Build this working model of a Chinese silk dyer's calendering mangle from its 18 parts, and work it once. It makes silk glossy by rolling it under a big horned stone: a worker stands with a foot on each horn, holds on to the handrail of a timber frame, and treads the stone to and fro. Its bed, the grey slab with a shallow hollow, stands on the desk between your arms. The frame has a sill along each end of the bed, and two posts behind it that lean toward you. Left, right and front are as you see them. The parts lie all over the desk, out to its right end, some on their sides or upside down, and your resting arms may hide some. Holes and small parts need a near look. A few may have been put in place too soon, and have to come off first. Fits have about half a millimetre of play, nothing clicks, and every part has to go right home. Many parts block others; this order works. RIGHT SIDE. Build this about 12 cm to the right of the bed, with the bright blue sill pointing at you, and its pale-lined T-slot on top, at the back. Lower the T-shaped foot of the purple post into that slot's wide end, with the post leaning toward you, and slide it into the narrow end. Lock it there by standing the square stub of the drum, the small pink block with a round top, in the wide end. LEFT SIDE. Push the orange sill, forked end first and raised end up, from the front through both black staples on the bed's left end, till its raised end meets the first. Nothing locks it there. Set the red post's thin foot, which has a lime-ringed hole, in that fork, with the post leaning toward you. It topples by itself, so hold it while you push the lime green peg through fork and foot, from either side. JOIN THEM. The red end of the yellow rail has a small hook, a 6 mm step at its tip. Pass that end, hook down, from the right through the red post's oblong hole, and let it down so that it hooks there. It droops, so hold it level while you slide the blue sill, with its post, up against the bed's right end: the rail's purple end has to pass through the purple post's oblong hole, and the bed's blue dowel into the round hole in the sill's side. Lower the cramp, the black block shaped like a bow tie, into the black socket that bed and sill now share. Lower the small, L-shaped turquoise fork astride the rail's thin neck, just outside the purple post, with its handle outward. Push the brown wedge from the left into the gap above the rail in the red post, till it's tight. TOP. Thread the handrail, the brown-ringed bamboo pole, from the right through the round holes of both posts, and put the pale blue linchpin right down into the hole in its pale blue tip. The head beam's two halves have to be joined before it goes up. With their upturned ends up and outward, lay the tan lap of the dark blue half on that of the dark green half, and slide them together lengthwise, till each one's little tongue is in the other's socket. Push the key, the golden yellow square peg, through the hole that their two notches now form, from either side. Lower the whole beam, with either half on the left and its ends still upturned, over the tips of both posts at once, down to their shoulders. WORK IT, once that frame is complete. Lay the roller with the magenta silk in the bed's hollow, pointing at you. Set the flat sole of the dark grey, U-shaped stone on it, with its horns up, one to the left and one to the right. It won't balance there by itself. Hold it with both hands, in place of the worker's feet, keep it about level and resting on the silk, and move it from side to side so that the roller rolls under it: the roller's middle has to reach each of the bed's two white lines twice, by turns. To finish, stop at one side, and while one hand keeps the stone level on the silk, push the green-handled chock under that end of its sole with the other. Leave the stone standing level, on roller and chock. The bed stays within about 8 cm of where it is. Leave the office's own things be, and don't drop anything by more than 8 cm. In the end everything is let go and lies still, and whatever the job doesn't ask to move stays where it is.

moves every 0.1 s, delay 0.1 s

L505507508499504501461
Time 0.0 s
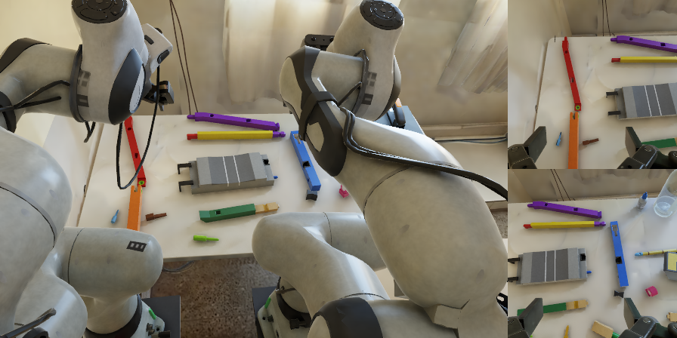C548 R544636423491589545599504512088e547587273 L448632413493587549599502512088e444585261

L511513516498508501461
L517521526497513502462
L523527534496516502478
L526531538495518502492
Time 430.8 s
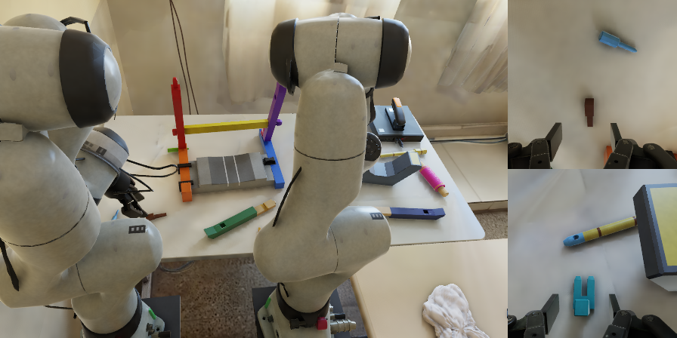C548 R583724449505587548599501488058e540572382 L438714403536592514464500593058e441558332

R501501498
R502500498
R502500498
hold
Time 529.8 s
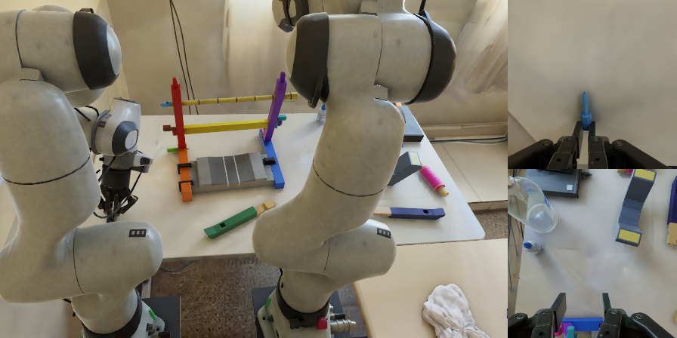C548 R566652480525597502518497402043e544561360 L414726397484587453599510487010e432569362

hold
hold
hold
L502499500
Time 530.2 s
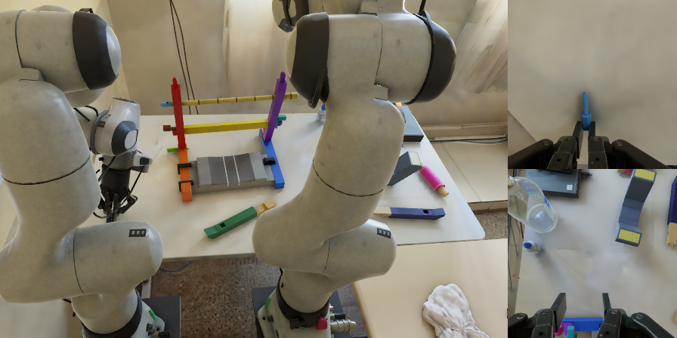C548 R566652480525597502518497402043e544561360 L414726397485587453599510487010e432569362

L502499500
hold
hold
hold
hold
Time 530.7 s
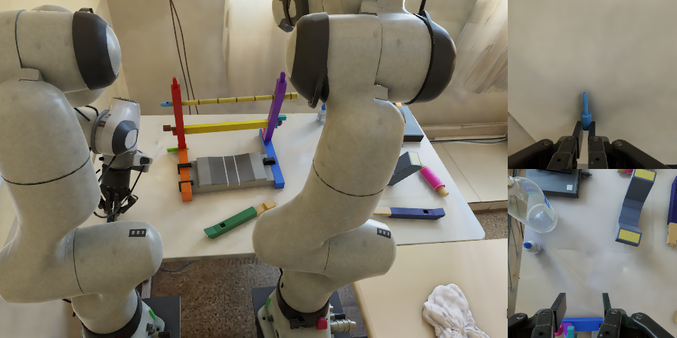C548 R566652480525597502518497402043e544561360 L414726397485587453599510487010e432568361

L500497499
L500494499
L502481499502497501490
L505469500503494501490
L510472500506488502490
L514479500509483503490
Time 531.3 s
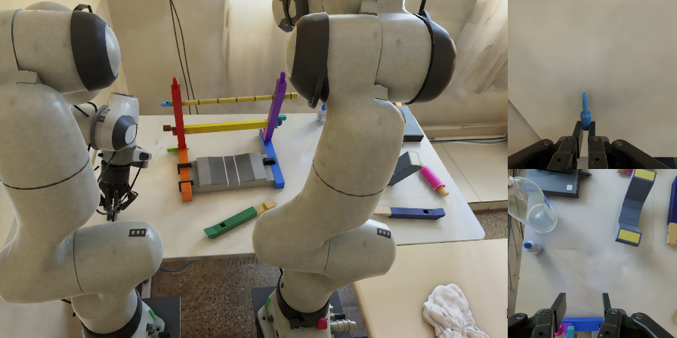C548 R566652480525597502518497402043e544561360 L415721398487587453599510491010e433567358

L517490497510478504490
L519498495510475504490
L520503497510474503490
L520504498510473503490
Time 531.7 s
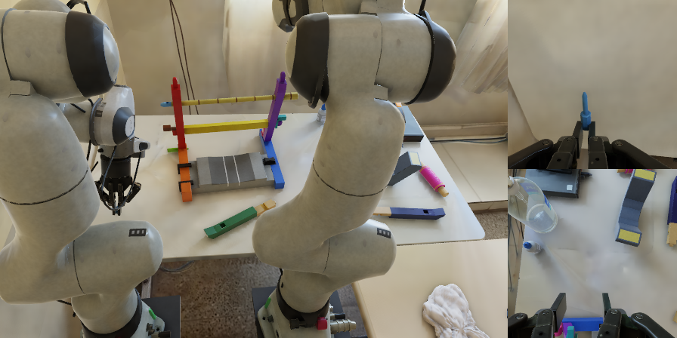C548 R566652480525597502518497402043e544561360 L420716399495591459599511512010e435563351

L519504499509473503490
L519503499509473503490
L518502500508473502490
L518502501508472502490
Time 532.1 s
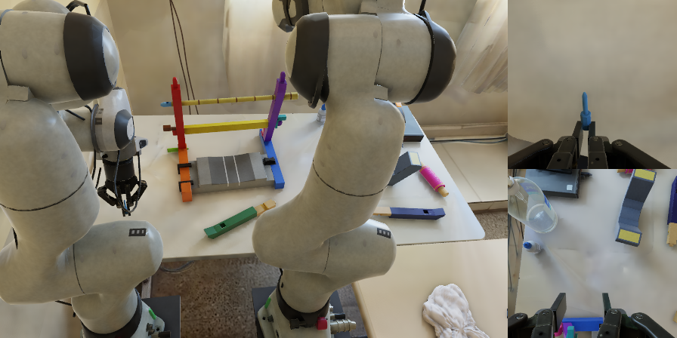C548 R566652480525597502518497402043e544561360 L427717399505594466592509538010e436562348

L517502504507472501490
L516502506506472501490
L515503510504472500490
L515505513504472500490
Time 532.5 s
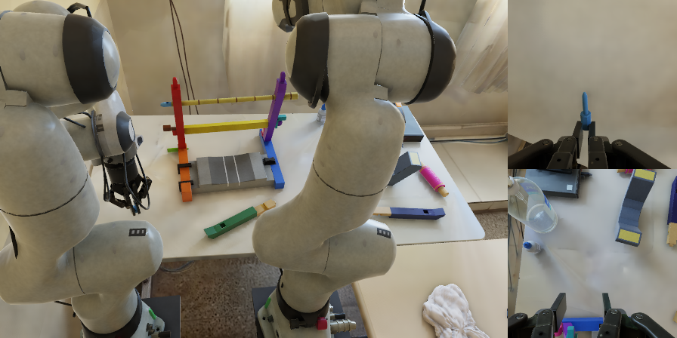C548 R566652480525597502518497402043e544561360 L433718401515595474578505562010e437561346

L514506517503472500490
L514509519502471499490
L513511523500471498490
L513515527499472497490
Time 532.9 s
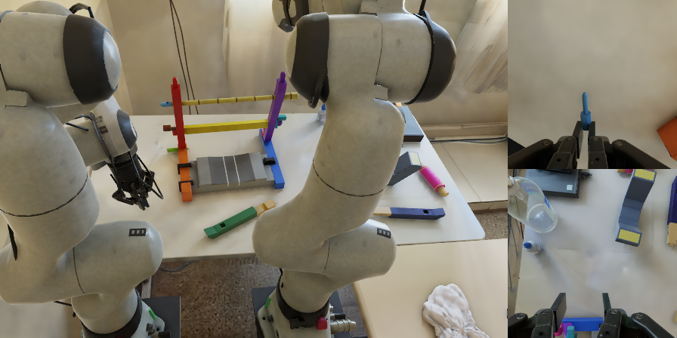C548 R566652480525597502518497402043e544561360 L438717407524596483559500581010e437561346

L511517529498474497490
L509519530497476497490
L507520527497479497490
L504519520497485498490
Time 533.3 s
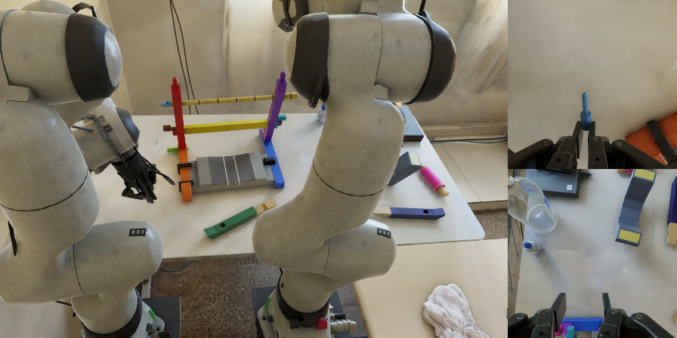C548 R566652480525597502518497402043e544561360 L442717414532594490537497593010e437562349

L503518517497488498490
L502517515496489499490
L502516514497489499490
L502515514497489499490
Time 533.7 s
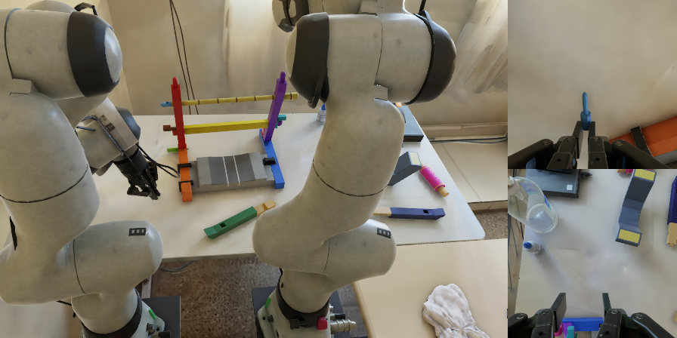C548 R566652480525597502518497402043e544561360 L444719418536593493528497596010e436564353

L503515513497490499490
L502516512497490499490
L502516512497490499490
L500516509497492500490
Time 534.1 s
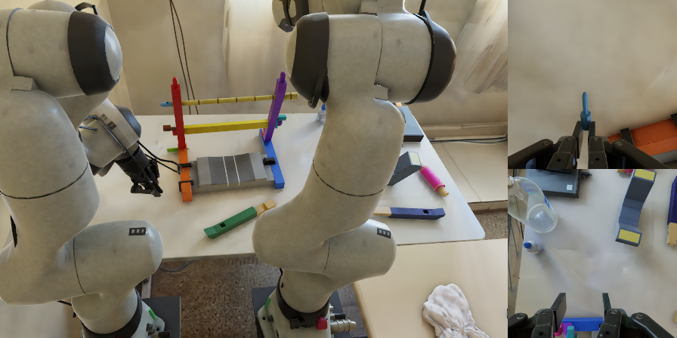C548 R566652480525597502518497402043e544561360 L445719421539592495520497598010e435565354

L499515506497494501490
L498514504497496501490
L498514504497496501490
L498513504497497501490
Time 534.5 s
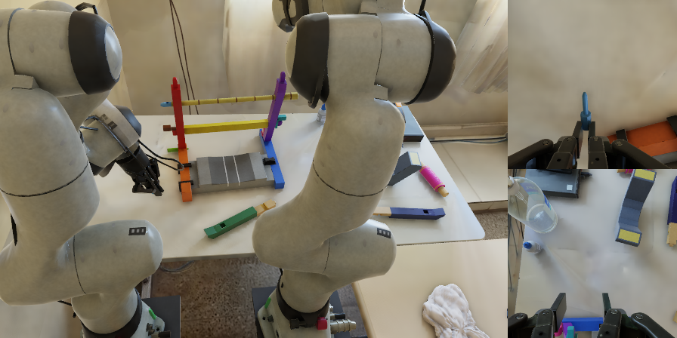C548 R566652480525597502518497402043e544561360 L446720422540592496518497598010e435565356

L498514503497497501490
L498513503498498501490
L498510502
L499506501
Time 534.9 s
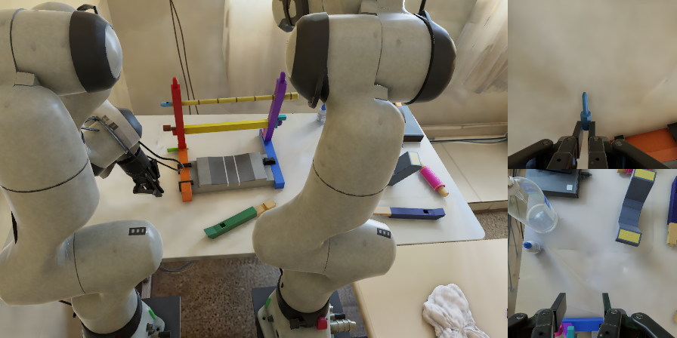C548 R566652480525597502518497402043e544561360 L445722422540592495515499599010e434566358

hold
L499498499
L499496499
L499496498
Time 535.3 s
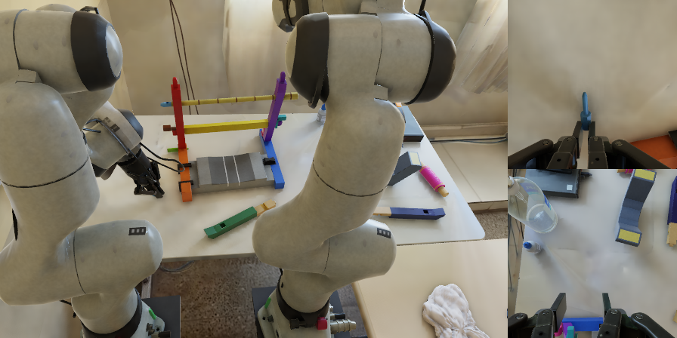C548 R566652480525597502518497402043e544561360 L445724423539592495515500599010e433568360

L499496498
L499496498
L499496498
L499496498
L499496498
L499497498
L500497497
L500498496
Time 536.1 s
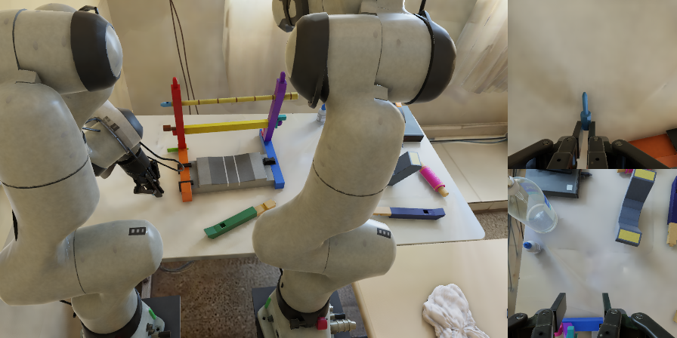C548 R566652480525597502518497402043e544561360 L445724424539592495515499599010e433567360

L501499496
L501500496
L501500497
hold
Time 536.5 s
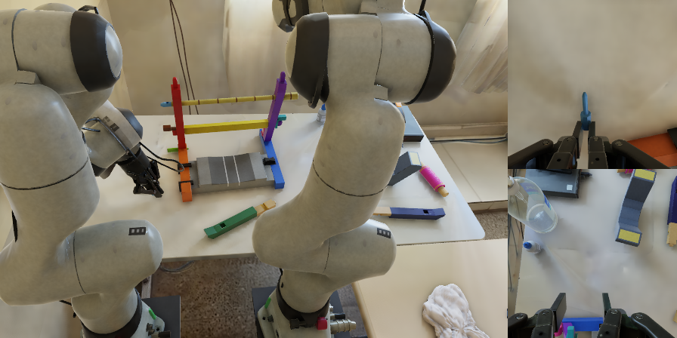C548 R566652480525597502518497402043e544561360 L445723423539592495515499599010e434567359

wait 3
L500503501
L500506501
L500507501
L500510501
L500513501
L500513502
L500513503
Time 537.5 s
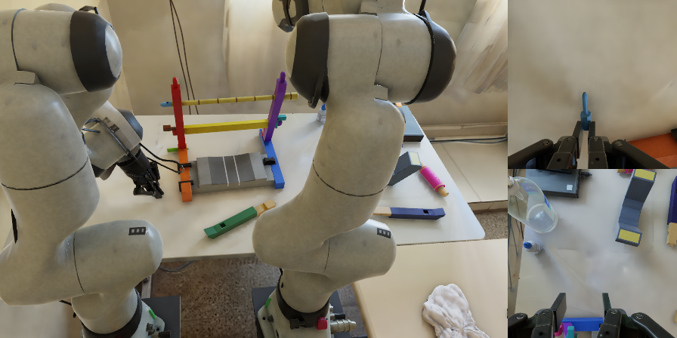C548 R566652480525597502518497402043e544561360 L445723422539592494515500599010e434567359

L499512504
L499512504
L499512504
L499512504
L500511504
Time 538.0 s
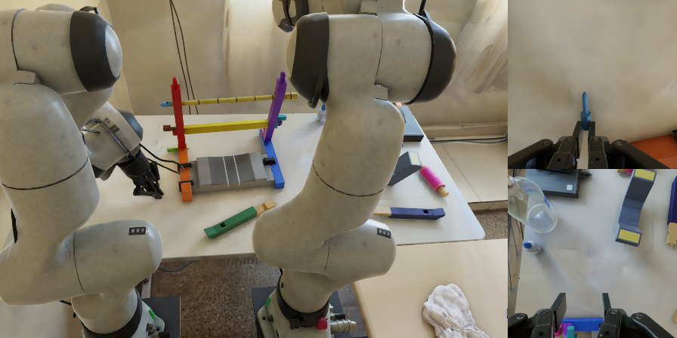C548 R566652480525597502518497402043e544561360 L445724422539592494515500599010e434567359

L501509504
L501505505
L501501506
L501500505
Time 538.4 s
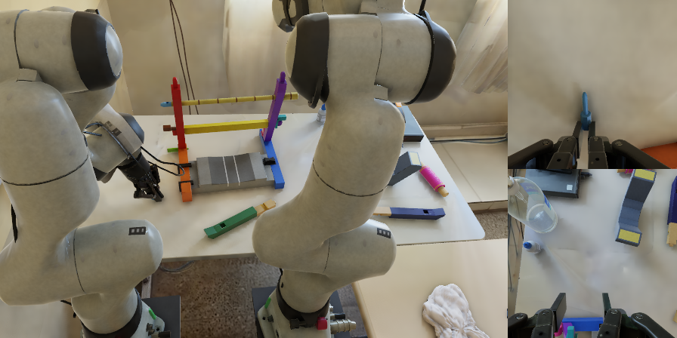C548 R566652480525597502518497402043e544561360 L445727422538592494515500599010e433568362

L501500503
hold
hold
hold
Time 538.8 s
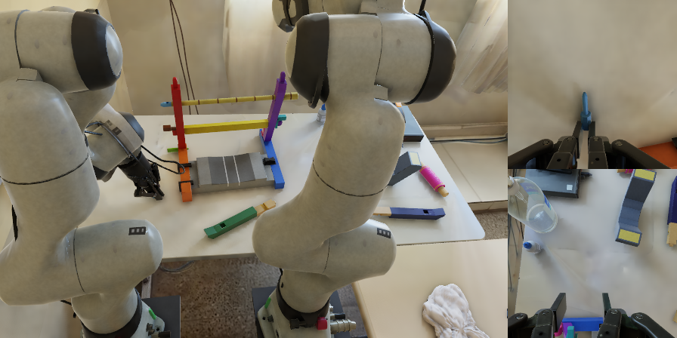C548 R566652480525597502518497402043e544561360 L445727423539592495515499599010e433569362

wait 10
L500500499499499500521
L500500499499499500521
L500500499499499500521
L499499500500499501511
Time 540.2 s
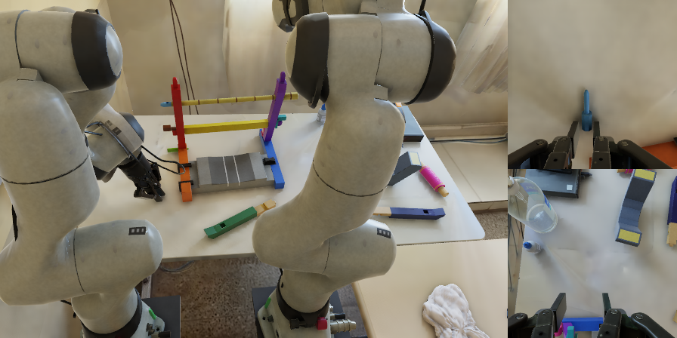C548 R566652480525597502518497402043e544561360 L445727422539592494515500599025e433569362

L499498501
L498497502
L498497502
L498497502
L498497502
L499497501
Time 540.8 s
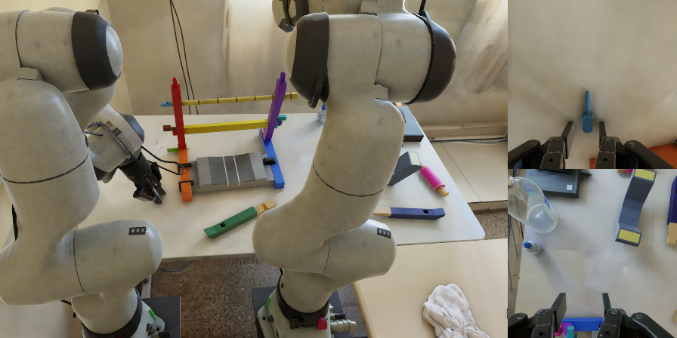C548 R566652480525597502518497402043e544561360 L445727422539592494515500599031e433569363

L500497500
L500497499
L500497499
L501497499
L501498499
L501498498
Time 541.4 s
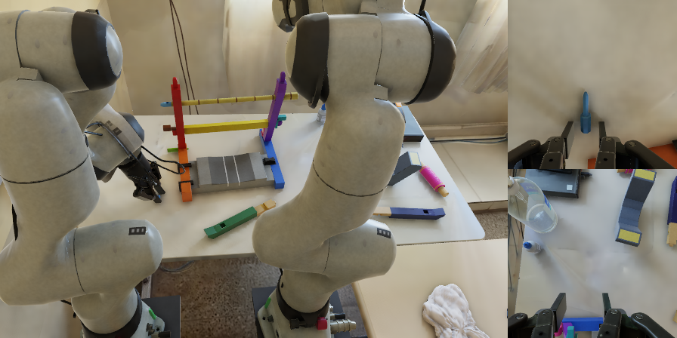C548 R566652480525597502518497402043e544561360 L445727423539592495514500599031e433569362

L501499498
L501500497
L501500497
L501500497
L501500497
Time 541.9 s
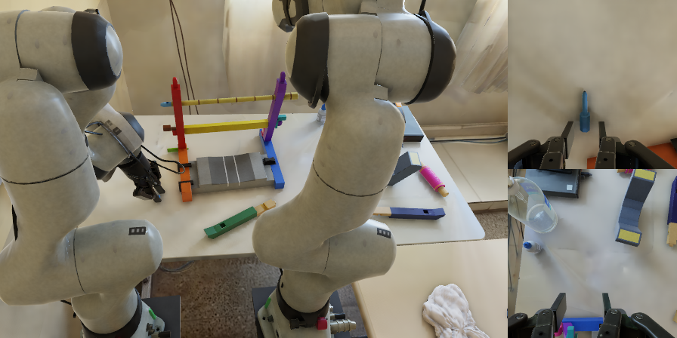C548 R566652480525597502518497402043e544561360 L445727423539592495514499599031e433569362

L501500498
hold
hold
hold
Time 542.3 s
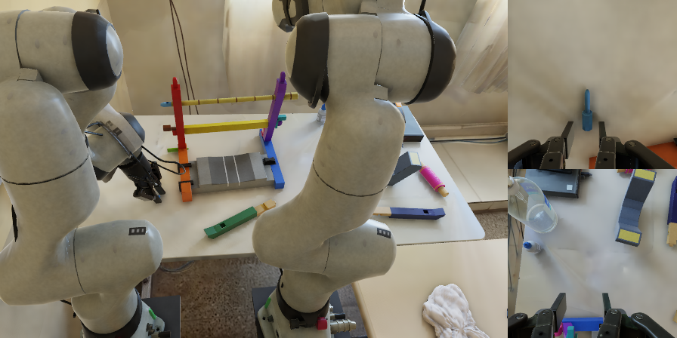C548 R566652480525597502518497402043e544561360 L445727422539592495514500599031e433568362

hold
L497496501
L496492501
L490476502501501501500
L484461501501501503500
L486461499502501510517
L492466496503501517517
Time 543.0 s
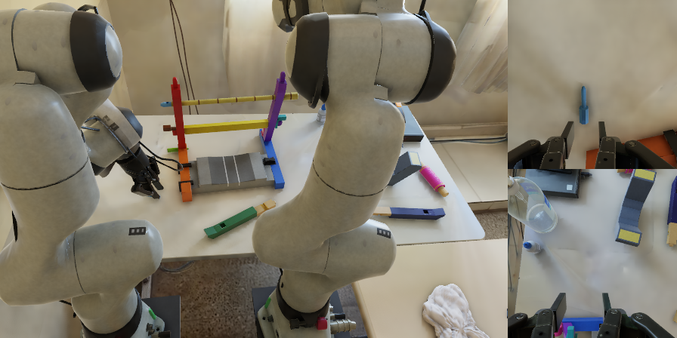C548 R566652480525597502518497402043e544561360 L443721424536593496514499599031e434566358

L499478493503501518516
L504488494503501517500
L505495495503501514500
L502498497502501513500
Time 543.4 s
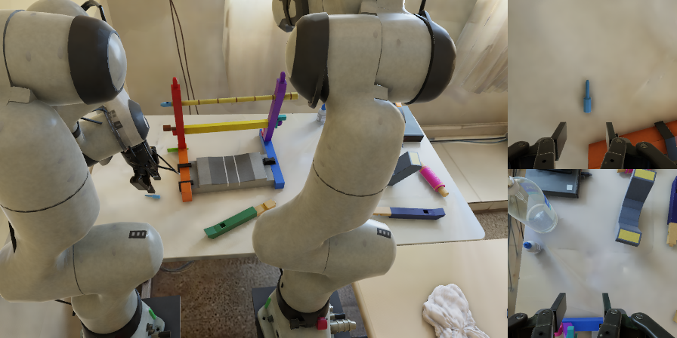C548 R566652480525597502518497402043e544561360 L443714423520598499514499599048e439562347

L501500499502501513500
L501500500502501513500
L503499501503501512500
L504499501503501512500
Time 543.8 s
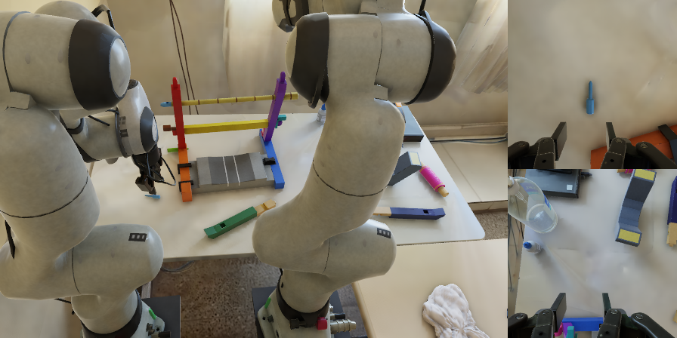C548 R566652480525597502518497402043e544561360 L443714422506600500514499599048e441561345

L503498501503501512500
L503498501503501512500
L504498501503501512500
L504498501502501512500
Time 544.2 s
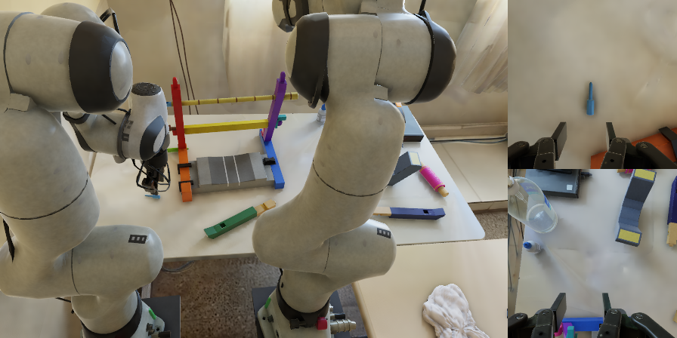C548 R566652480525597502518497402043e544561360 L445713422493600503515498599048e442561344

L504498501502501512500
L503499501502501512500
L502498501501501513500
L502498503501501513500
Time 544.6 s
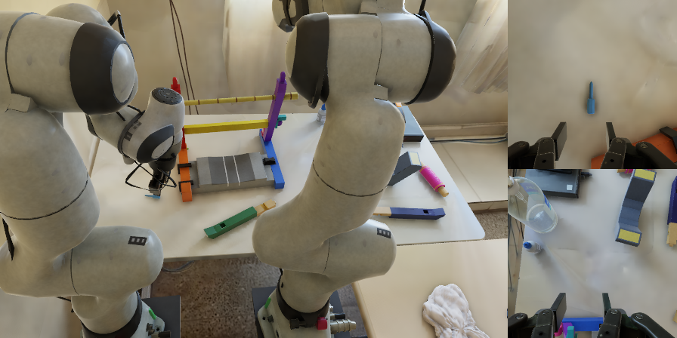C548 R566652480525597502518497402043e544561360 L446714421481598506515497599048e443561344

L503498505502501518500
L504498507503501522500
L506501508503501524500
L509505510503502524500
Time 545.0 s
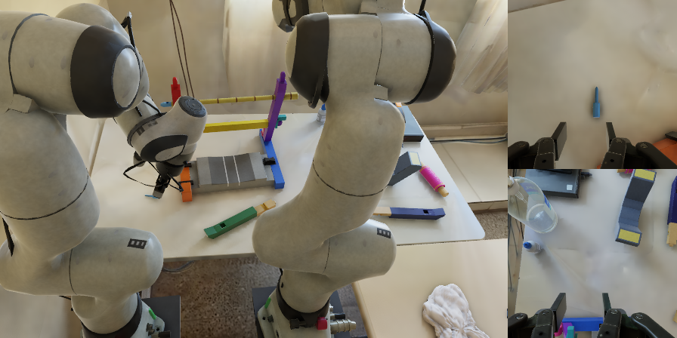C548 R566652480525597502518497402043e544561360 L447712419464593509515497599048e445561344

L508509512501502517500
L508514512500501516500
L506516512500500517500
L505516512500500515500
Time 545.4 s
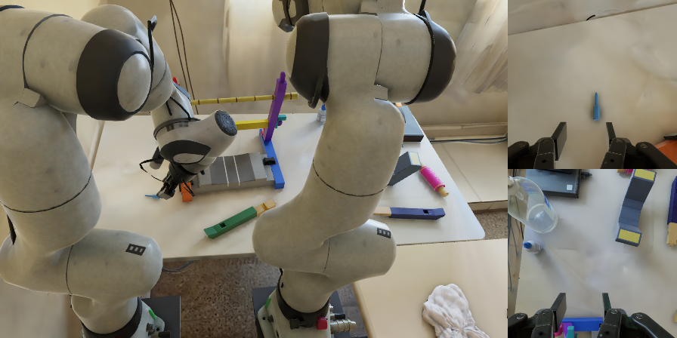C548 R566652480525597502518497402043e544561360 L448711418446583513516496599048e449562347

L507516512499501510500
L506515512498501505500
L503512512498501503500
L501509512
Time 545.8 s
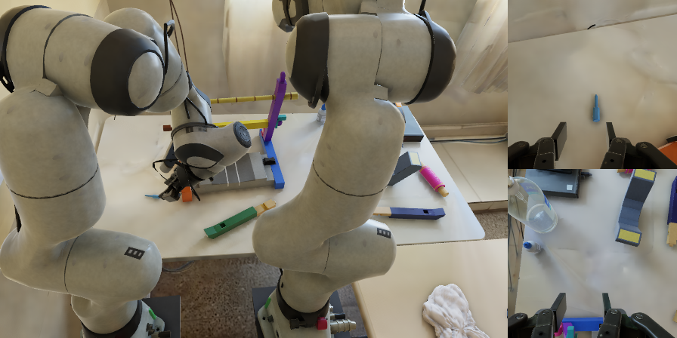C548 R566652480525597502518497402043e544561360 L450713419438577513516496599048e451565353

L501508511
L501509508
L501509505
L500507502
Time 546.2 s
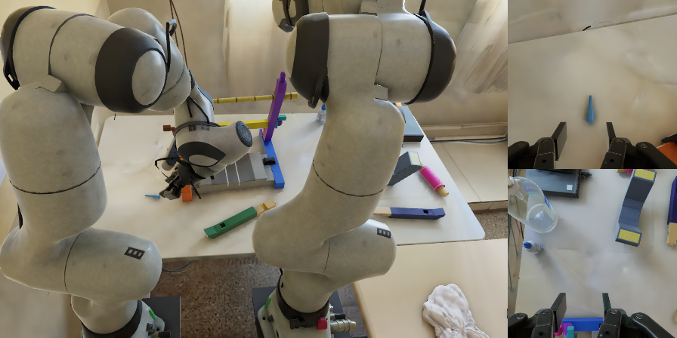C548 R566652480525597502518497402043e544561360 L450714421437577513517497598048e452566356

L500504500
hold
L498498499
L498496499
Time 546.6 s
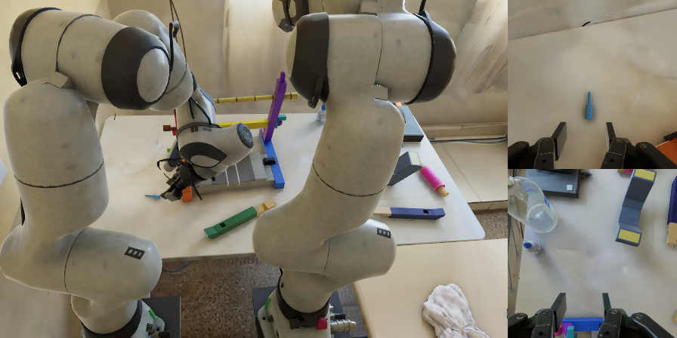C548 R566652480525597502518497402043e544561360 L450716422437577512517499598048e452567359

L499496499
L500496499
L500496499
L500496499
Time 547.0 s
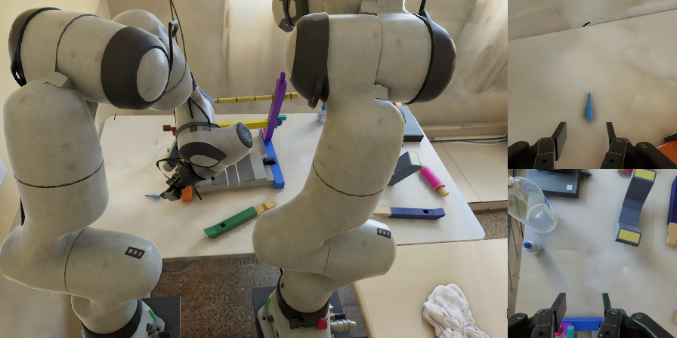C548 R566652480525597502518497402043e544561360 L450716422437577512517499599048e452567359

L499496499
L499496499
L499497499
L499497498
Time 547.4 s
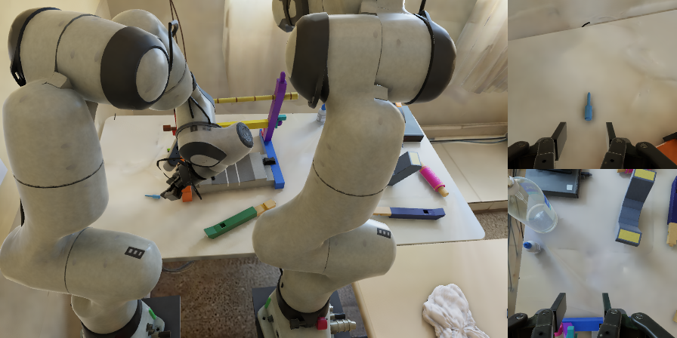C548 R566652480525597502518497402043e544561360 L450716422437577512517498599048e452567359

L499499497
L499500497
L499500497
hold
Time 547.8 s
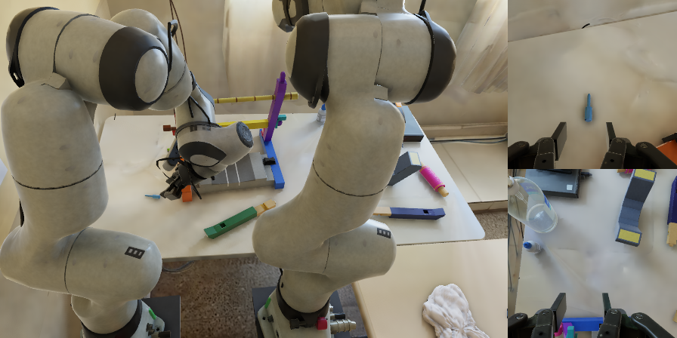C548 R566652480525597502518497402043e544561360 L450715422437576513517498598048e452567358

hold
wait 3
L494509502
L488516503
L485521504
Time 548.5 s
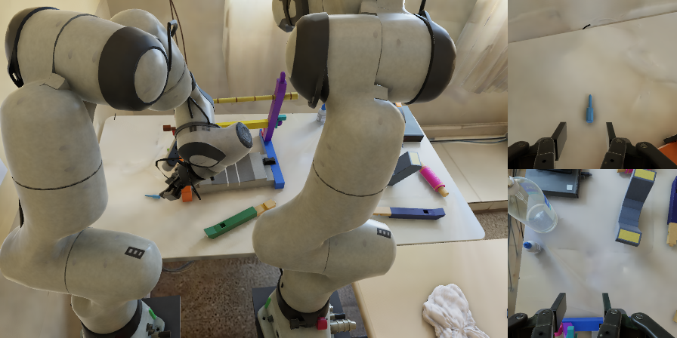C548 R566652480525597502518497402043e544561360 L449715422437576513518498598048e451567358

L487522503
L489524503
L491525503
L492525504
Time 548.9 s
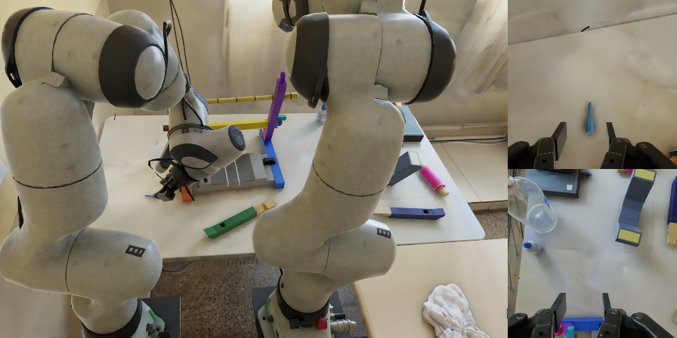C548 R566652480525597502518497402043e544561360 L445717422437576514518497598048e450567359

L493524504
L494522504
L495521505e505511518
L496521506e506511518
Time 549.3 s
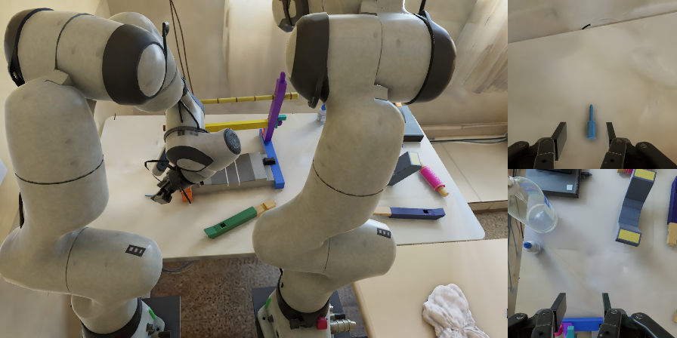C548 R566652480525597502518497402043e544561360 L442720422437576514518497598048e450568362

L496520506
L499518506
L502515505
L503514506
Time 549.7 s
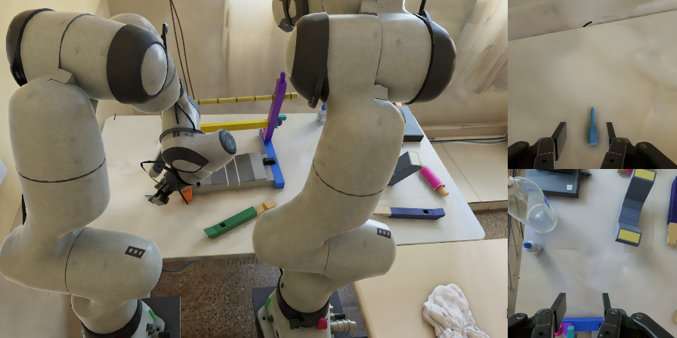C548 R566652480525597502518497402043e544561360 L441722422438577513517498598048e450569363

L503513507
L503512507
L502512507
L502512506
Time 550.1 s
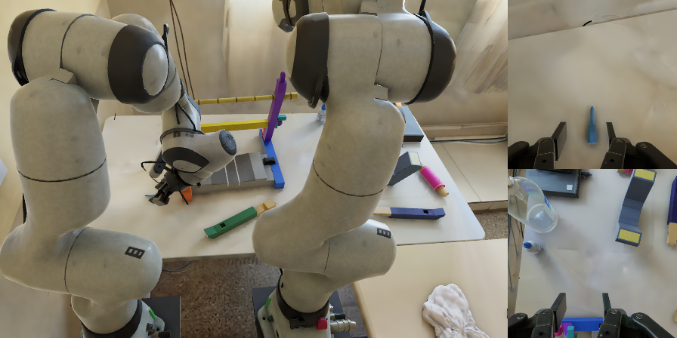C548 R566652480525597502518497402043e544561360 L441723422437577513517497598048e450570364

L502510504
L501507502
L500503500
hold
